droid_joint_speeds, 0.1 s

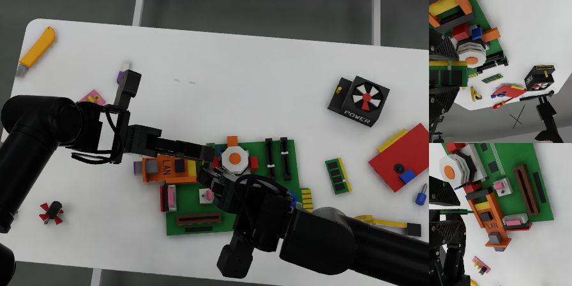R joints -42 -33 80 -112 72 1 55, 387 73 147, 45 44 -78, -2 88 48, 21. L joints -38 38 -44 -67 78 65 -33, 430 90 132, 3 -88 -47, -21 -47 86, 37. Camera 128 38 1158, 31 3 -95, 10 -99 0

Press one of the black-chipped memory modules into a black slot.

[-0.01, 0.07, 0.01, 0.13, 0.00, -0.02, -0.05, 0.80, 0.00, 0.00, 0.00, 0.00, 0.00, 0.00, 0.00, 0.74]
